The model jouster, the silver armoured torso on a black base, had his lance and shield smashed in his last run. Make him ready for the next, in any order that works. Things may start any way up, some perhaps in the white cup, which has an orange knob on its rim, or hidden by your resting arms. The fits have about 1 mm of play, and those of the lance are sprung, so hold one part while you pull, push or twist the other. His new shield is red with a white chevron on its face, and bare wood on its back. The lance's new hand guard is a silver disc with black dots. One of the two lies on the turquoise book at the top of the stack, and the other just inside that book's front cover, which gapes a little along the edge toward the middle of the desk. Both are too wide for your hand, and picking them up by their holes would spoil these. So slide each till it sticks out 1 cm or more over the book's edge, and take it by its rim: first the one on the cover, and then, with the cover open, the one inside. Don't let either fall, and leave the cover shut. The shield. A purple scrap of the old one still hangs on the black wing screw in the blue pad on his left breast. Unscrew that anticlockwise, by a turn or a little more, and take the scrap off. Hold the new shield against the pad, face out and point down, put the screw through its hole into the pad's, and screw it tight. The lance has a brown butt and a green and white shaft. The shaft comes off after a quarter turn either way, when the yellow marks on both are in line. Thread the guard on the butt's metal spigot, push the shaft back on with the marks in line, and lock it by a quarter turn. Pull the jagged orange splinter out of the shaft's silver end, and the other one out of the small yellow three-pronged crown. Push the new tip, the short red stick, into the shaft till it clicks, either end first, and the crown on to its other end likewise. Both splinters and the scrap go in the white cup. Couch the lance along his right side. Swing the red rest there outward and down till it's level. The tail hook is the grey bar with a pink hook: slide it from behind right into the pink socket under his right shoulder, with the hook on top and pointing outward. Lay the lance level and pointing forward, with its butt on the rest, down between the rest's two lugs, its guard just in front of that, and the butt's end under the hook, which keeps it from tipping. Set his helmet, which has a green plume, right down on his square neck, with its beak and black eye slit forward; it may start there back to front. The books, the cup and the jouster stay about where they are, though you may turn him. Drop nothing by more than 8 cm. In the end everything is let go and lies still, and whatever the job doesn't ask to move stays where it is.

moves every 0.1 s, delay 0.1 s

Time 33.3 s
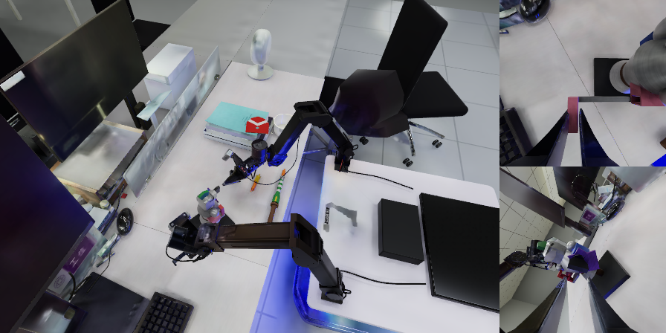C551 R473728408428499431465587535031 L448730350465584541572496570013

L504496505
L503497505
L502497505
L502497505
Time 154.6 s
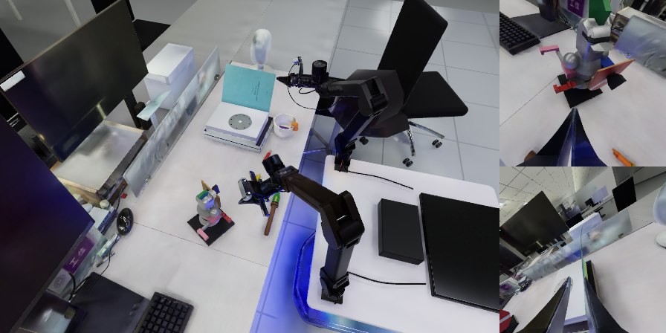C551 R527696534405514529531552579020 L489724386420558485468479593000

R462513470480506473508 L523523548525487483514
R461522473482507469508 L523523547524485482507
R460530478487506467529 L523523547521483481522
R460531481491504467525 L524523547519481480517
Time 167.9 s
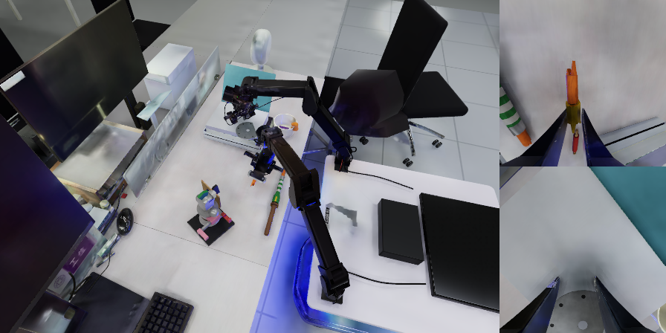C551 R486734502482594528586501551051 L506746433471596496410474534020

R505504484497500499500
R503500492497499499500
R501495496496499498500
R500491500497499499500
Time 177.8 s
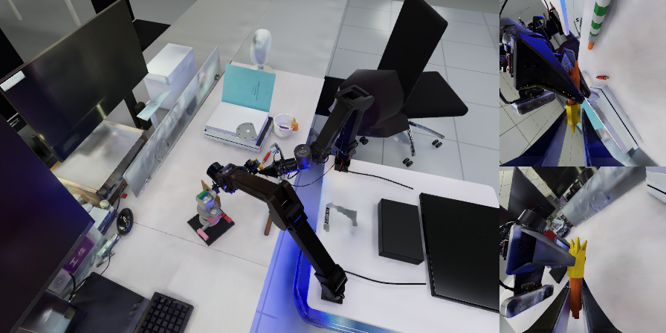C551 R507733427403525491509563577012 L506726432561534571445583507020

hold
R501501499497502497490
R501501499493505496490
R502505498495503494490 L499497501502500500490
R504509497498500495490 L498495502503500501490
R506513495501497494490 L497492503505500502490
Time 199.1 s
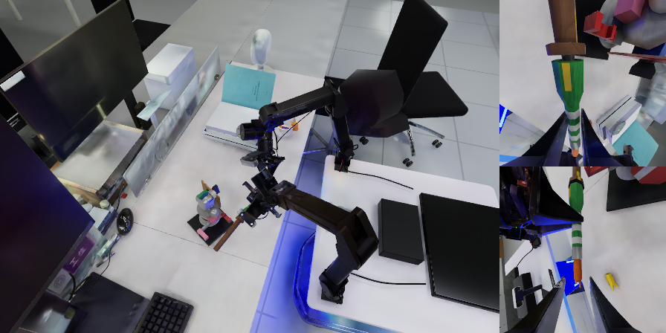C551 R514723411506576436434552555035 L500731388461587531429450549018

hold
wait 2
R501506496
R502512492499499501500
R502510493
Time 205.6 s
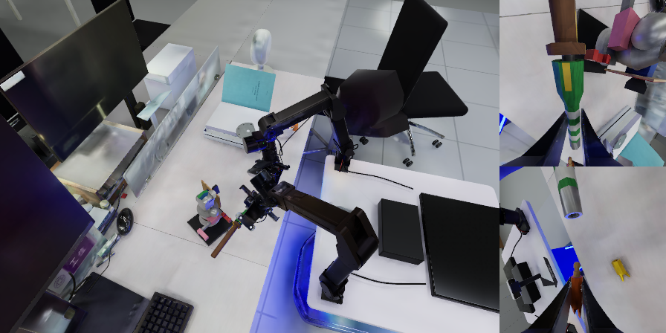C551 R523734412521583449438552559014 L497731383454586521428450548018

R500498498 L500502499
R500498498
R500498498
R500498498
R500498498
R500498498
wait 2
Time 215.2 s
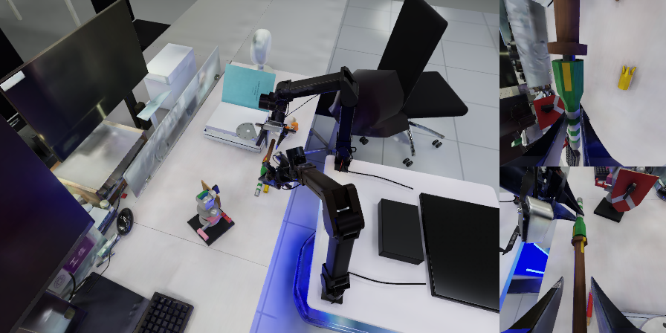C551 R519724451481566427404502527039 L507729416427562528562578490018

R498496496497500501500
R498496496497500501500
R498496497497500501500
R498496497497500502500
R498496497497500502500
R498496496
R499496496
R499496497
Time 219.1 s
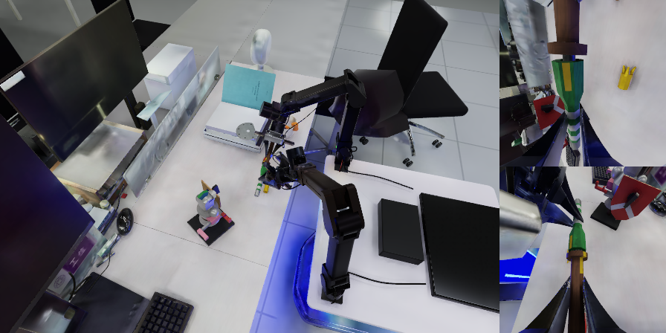C551 R515729442472565429404488526017 L507729416427562528562578490018

R498497498499500501483
R498497498
R498497499
R498497499
R498497499
R498497498
R498497498
R498497499
R498497499
R498497499
R498497499
R498497499
R499497499
R499498499
R499498498
R499498499
R499498499
R499498499
R499498499
R499498499
R499498499
R499498499
R499498499
R499498499
R499498499
R500498499
R500499501502500500490
R501499503505500498490
R501499503507500505490 L501501500498501493490
R500500503507499512490 L501501500496502486490
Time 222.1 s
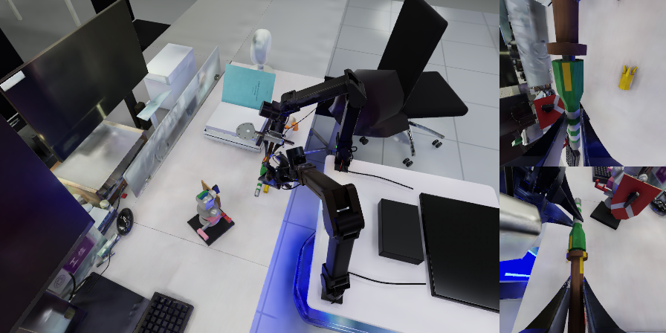C551 R515728442473566430404488526017 L507729416426562528562578490018

R498501502508499520490 L501503499494502480490
R498503502508498523490 L501504498492502477490
R497502502509498526490 L502504497491502474490
R497501501509498527490 L502503496491501473490
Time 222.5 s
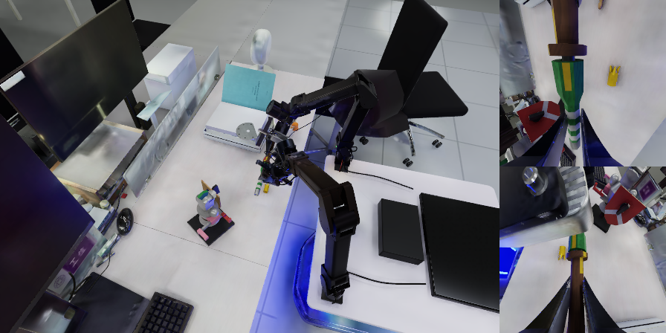C551 R515728443459564436409466524017 L508729416443578526577561484018

R497500500509498527490 L502503496492501473490
R496500500509498526490 L502502496492501474490
R497500500508499523490 L502502496493502478490
R497499501507499521490 L502501496494502481490
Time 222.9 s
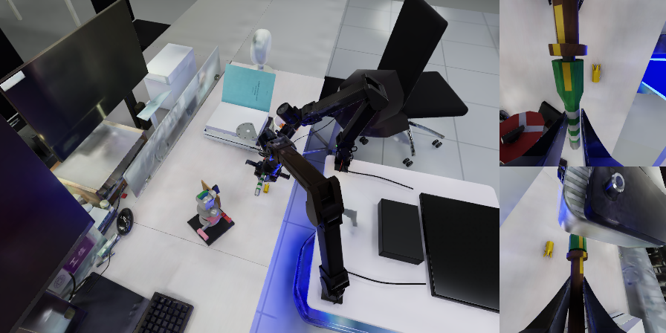C551 R515727443438552441428432516017 L508730416478596517594525477018

R498500501505499512490 L501500497496501489490
R498500501503500505490 L500500497498501496490
R498502503502502501490 L499501492496500500490
R497503506503503500490 L498502488494500501490
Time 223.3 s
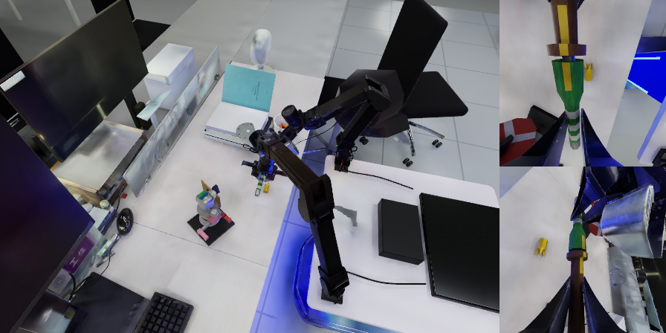C551 R515727443433545441438423512017 L508730416491599513596512476018

R496504509503505500490 L496503483492499501490
R496505510504506500490 L495503480491499501490
R495505512504507500490 L495504478491499501490
R494504512504506500490 L496503479492499501490
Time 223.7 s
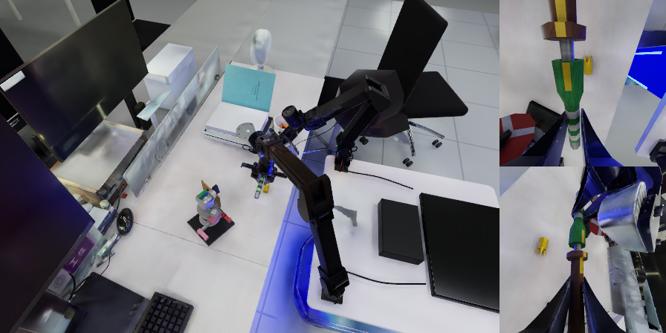C551 R515728443432546443438422511017 L508730412491599508597511477018

R495503511503505500490 L497503481493500501490
R495502510503505500490 L497501480494500501490
R496502507502504500490 L496500482496500501490
R497502505502503500490 L494498484
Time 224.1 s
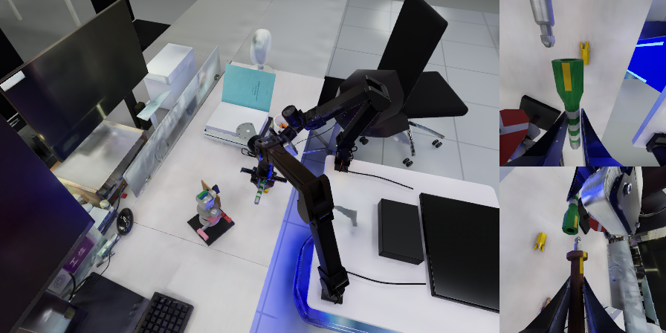C551 R514728445430547446438422512017 L508732407492600501597508476018

R497502505502503500490 L494497489
R497503505502503499490 L495498494
R498503504502503499490 L496498497
R498503504 L497498496
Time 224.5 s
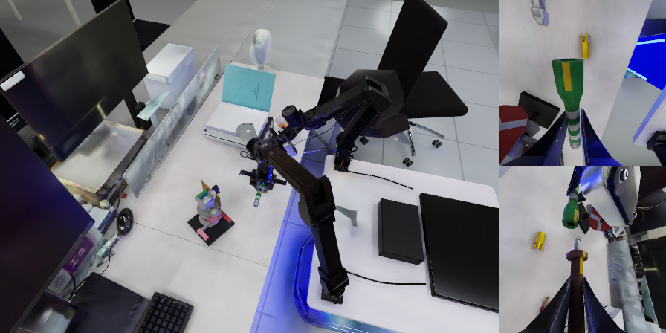C551 R514728445430547446439422512017 L507732405491600501597509476018

R498504505501503499490 L497498496
R499504505 L497498496
R499503504 L497497496
R499504503 L497497496
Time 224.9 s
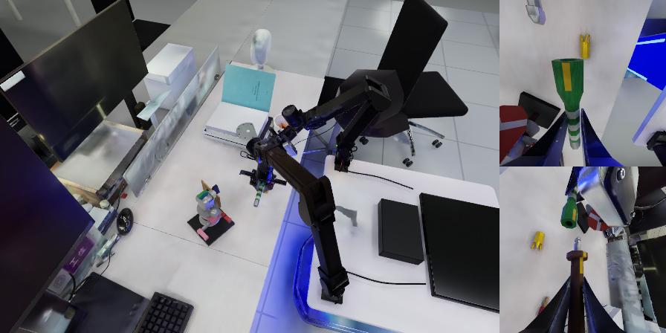C551 R514728445429547447439422512017 L507732404491600501597509476018

R499504503 L497497496
R499504504 L497497496
R499504504 L497498496
R499504504 L498498497
R499504504 L499499498
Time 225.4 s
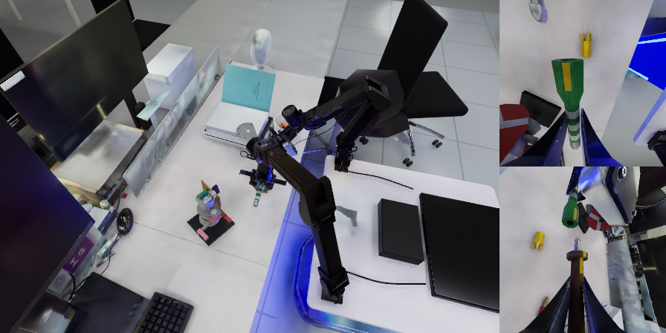C551 R514728445429547447439422512017 L506732404490600501597510476018

R499504503 L499500498
R499504503 L499500498
R499504504 L499500498
R499504504 L499500498
R499504504 L498499498
R499504504 L498499499
R499504503
R499504503
R499504504
R499504504
R499504504
R499504504
R499504503
R499501512502505499490 L498501497506500499490
R498497522502508499490 L496502495512500498490
R498493536501512498490 L497510496510491497490
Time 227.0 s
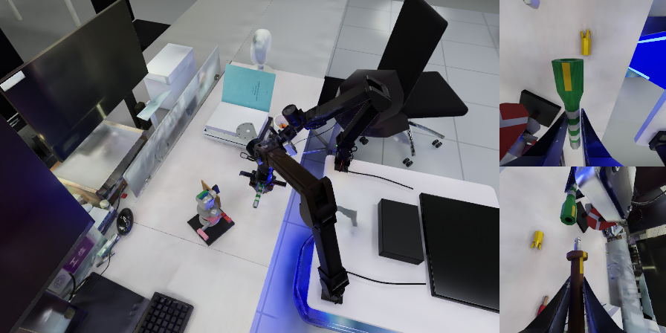C551 R514727447428546448440422514018 L506732402491599503597510476018

R498489544501514498490 L500518500505482496490
R500487546501515498490 L505528500500474493490
R501488545501515498490 L507533498498469491490
R501490540501513498490 L506534498498472492490
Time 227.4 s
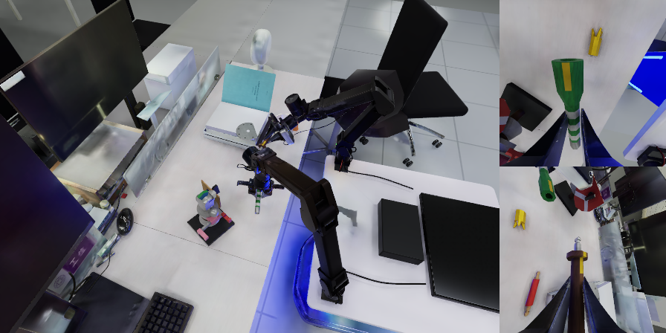C551 R513722460421546459442421522018 L505737401493599507600508494018

R501492536500512498490 L505531498498476494490
R501495528500509498490 L503528500500485496490
R501497522500508497490 L502527501500492498490
R500499516500506497490 L501523502501497499490
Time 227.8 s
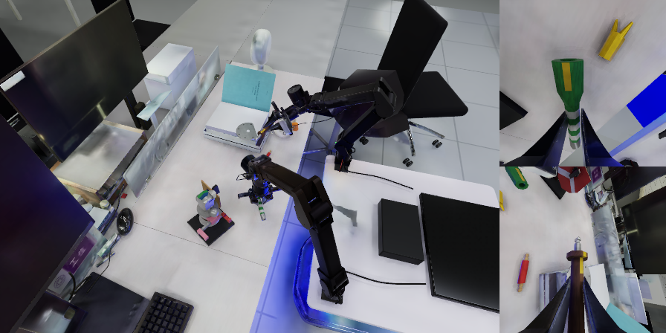C551 R513716474416546471446421530018 L506749399498600502597501524018

R500500513500505498490 L501519502
R501503509501504498490 L501514502
R501504506501503498490 L501512501
R500504505501502498490 L502508501
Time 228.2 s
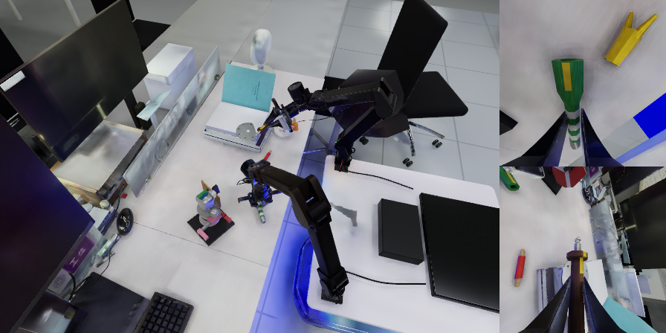C551 R513715477415546474447422532018 L506754399498600503597501525018

R500504505501502498490 L502505501
R500504505 L502504500
R500504504 L502503500
R500504504 L502503500
R500504504 L502503500
R500504504 L502503500
R500504504 L502503500
R500504504 L502503500
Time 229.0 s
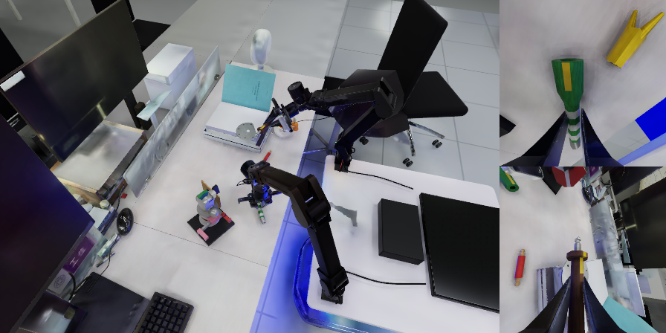C551 R513715477416547474447422532018 L506755399498600503597501525018

R501503503 L502502500
R500502503
hold
hold
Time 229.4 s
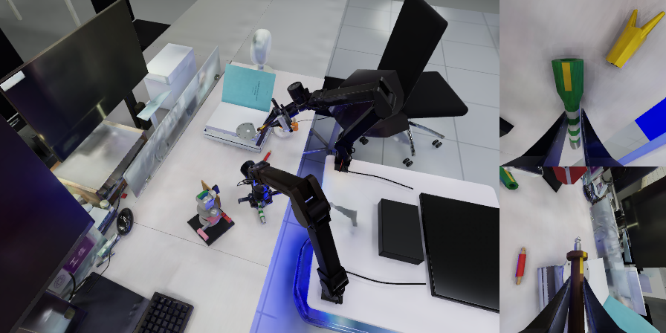C551 R513716478416548475446422532018 L506756399499600503597501526018

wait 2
L501501500500500499522
L501501500500500499522
L500501500500500500518
hold
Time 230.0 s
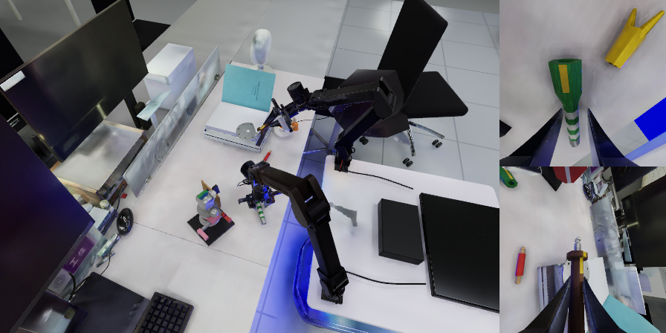C551 R513716478416548475446422532018 L507756399499600503597500526036

hold
hold
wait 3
L500488500
L500477500
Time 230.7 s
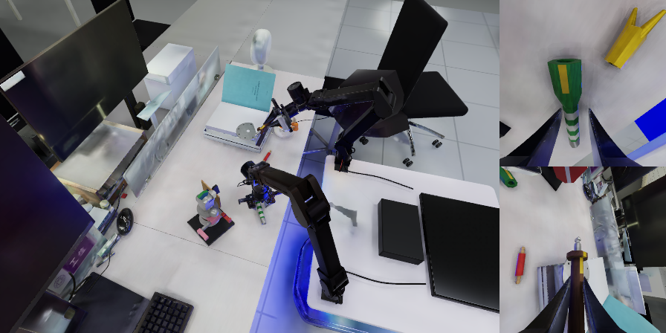C551 R513716478416548476446422532018 L507756399499600503597500526038

L500469503502502500500
L499466507505504501500
L496476520515511503500
L494485532523517504500
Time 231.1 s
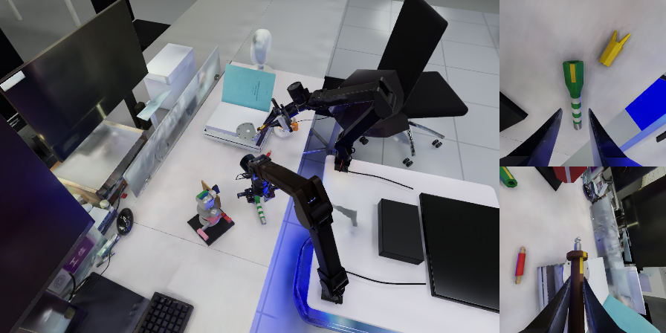C551 R513716478416548476446422532018 L506747401498600505597501525038

L491490541528521506500
L490490543529523508500
L489489543529523511500
L490488543529523513500
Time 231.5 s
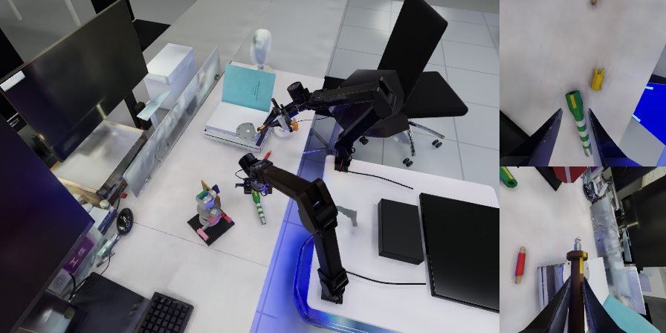C551 R513716478416548476446422532018 L503744414497592538600503500038

L490487542528523515500
L490485542528523516500
L490485541527523518493
L491488540526522519493
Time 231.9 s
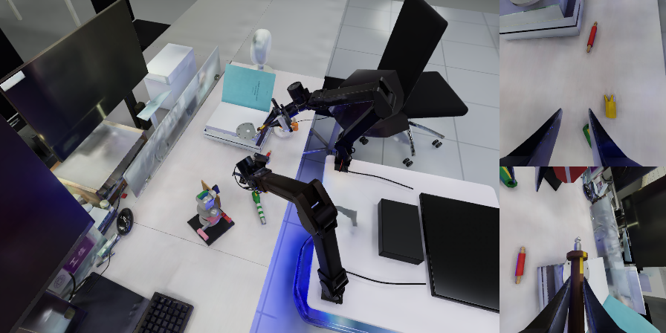C551 R513716478416548476446422532018 L500741428497574567595524478037

L492489538526521520490
L492487537526521522493
L492486536525520524500
L493485535524520525500
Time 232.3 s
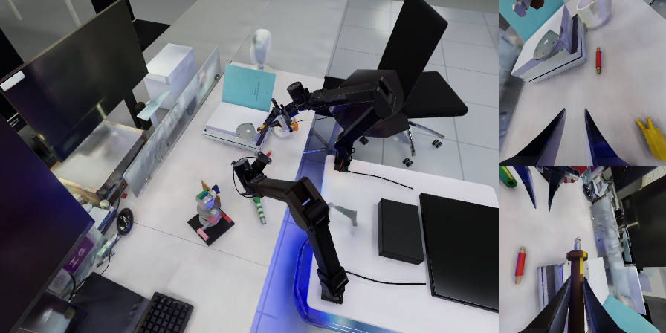C551 R513716478416548476446422532018 L497740441501551586579553468027

L493483535524519526500
L493483534524518527500
L494484533524517528500
L494485531523516528500
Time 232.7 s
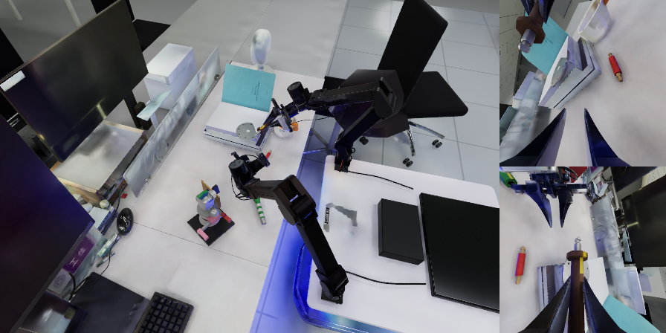C551 R513716478416548476446422532018 L493738453509528596551581471026

L495485529522515528500
L496486526521513527500
L497488521518511523500
L499490517514509519500
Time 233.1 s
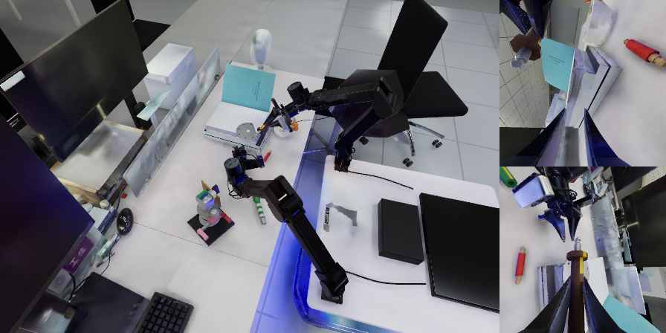C551 R513716478416548476446422532018 L491735464520508598519597488026

L500491512510507514500
L501492508508505510500
L502494504505503506500
L502496501503502503500
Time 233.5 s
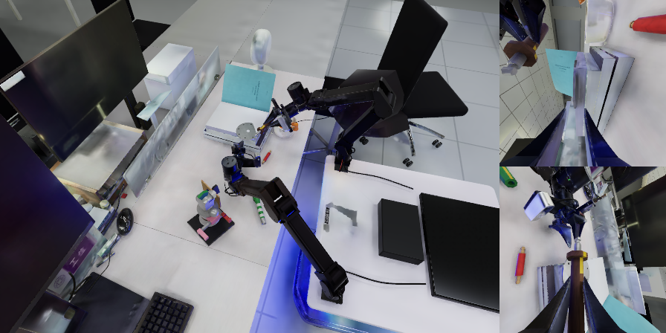C551 R513716478416548476446422532018 L490734468526501597504600498026

L502495500502501502500
L502496500
L502496500
L502496500
L502497500
L502496500
L502496500
L501496501
L501496501
L501496500
L502496500
L502496500
L502497500
L502496500
L501496500
L501496501
L502496501
L501496500
L502496500
L502496500
L502496500
L501496500
L501496500
L504496508
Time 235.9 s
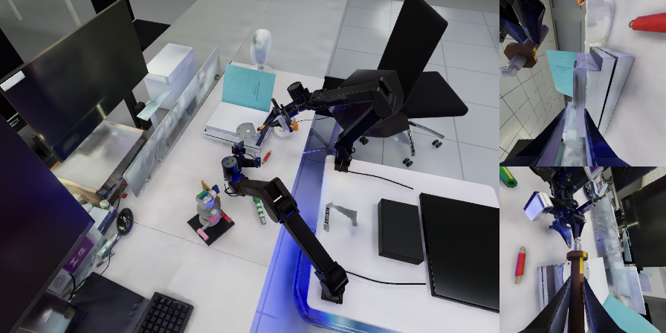C551 R513716478416548476446422532018 L490734468526501597503600499026

L506496514
L506498514501501501500
L504501512
L501500509
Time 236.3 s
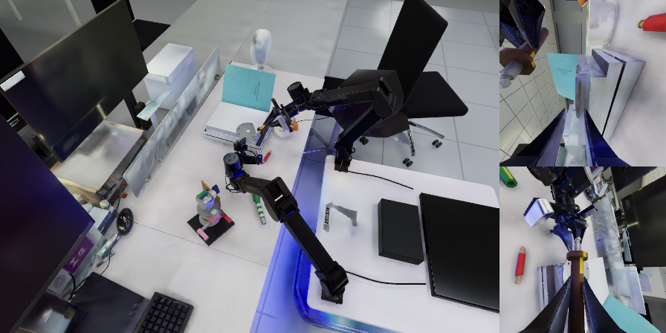C551 R513716478416548476446422532018 L492733472528500596502600500026

L500499509
L502499509
L502500507501500500500
L502500507
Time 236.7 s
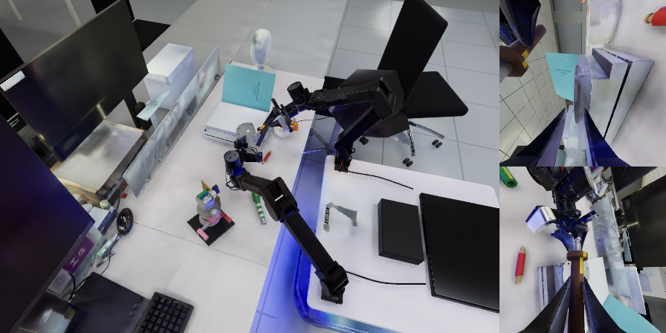C551 R513716478416548476446422532018 L492733475528500596502600500026

L501499507
L501498506
L500499503
L500499502
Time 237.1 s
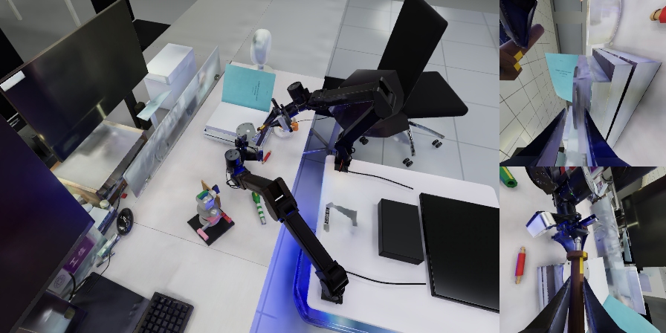C551 R513716478416548476446422532018 L493733477528499596501600501026

L499499501500500499474
L499499501500500500474
L499499500500500500486
L499498500
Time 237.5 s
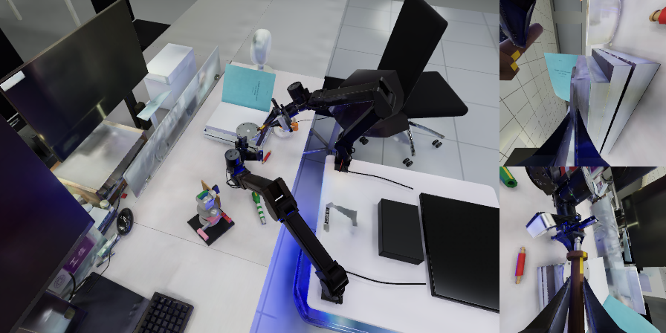C551 R513716478416548476446422532018 L493733477528500596502600500004

L499497500
L499497500
L499497500
L499497500
L499497500
L499497500
L499497500
L499497500
L499497500
L499497500
L499497500
L499497500
L499498500
L499498500
L499498500
L500498500
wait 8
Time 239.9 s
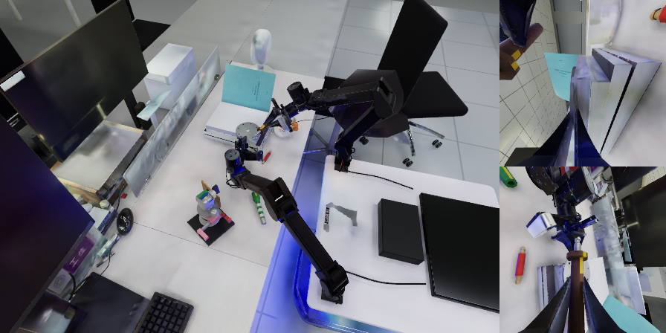C551 R513716478416548476446422532018 L493733477528499596502600500004

L499493497
L498486494
L494483479
L490482466
L493482462497493504497
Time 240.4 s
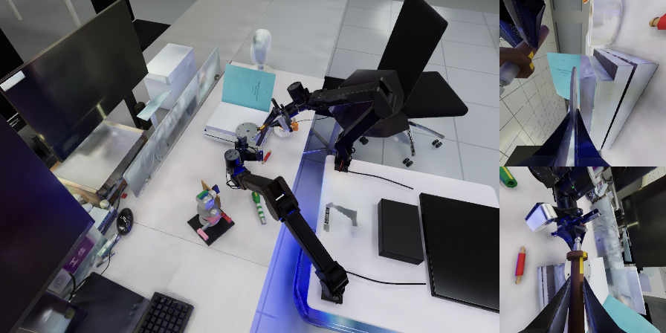C551 R513716478416548476446422532018 L493730473528500596503600499004

L494482464493485508497
L499480472489479513497
L504482476485477515497
L504490478481477517497
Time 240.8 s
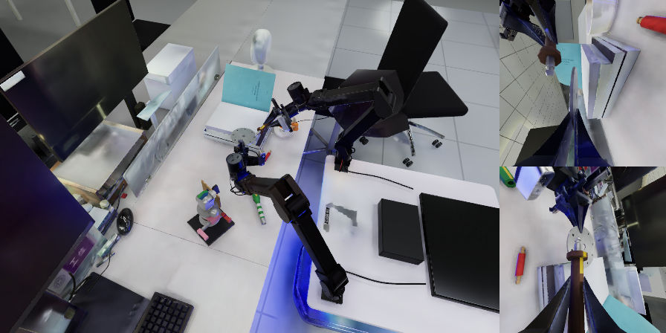C551 R513716478416548476446422532018 L491723459507512599494599488004

L502494477478478518497
L501497476476480519497
L501499475475482519497
L502501476473484519497
